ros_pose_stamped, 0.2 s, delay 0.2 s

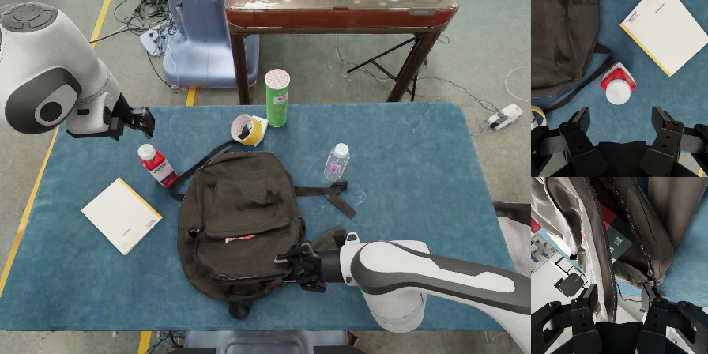R 299 -66 90, 2 87 -50, -72 -34 -61, 50. L 597 294 261, 4 2 -100, -5 100 2, 70. Camera 222 -31 861, 39 1 -92, -2 -100 -2
right_pose: {position: {x: 0.2986, y: -0.0664, z: 0.0898}, orientation: {x: -0.795, y: 0.343, z: 0.188, w: 0.462}}
right_gripper: {position: 0.0497}
left_pose: {position: {x: 0.5972, y: 0.2936, z: 0.2606}, orientation: {x: -0.023, y: 0.999, z: 0.008, w: 0.023}}
left_gripper: {position: 0.0698}

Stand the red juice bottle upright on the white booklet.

right_pose: {position: {x: 0.2968, y: -0.0568, z: 0.0961}, orientation: {x: -0.795, y: 0.328, z: 0.186, w: 0.475}}
right_gripper: {position: 0.0496}
left_pose: {position: {x: 0.5956, y: 0.2927, z: 0.2514}, orientation: {x: -0.009, y: 1.000, z: 0.000, w: 0.001}}
left_gripper: {position: 0.0697}
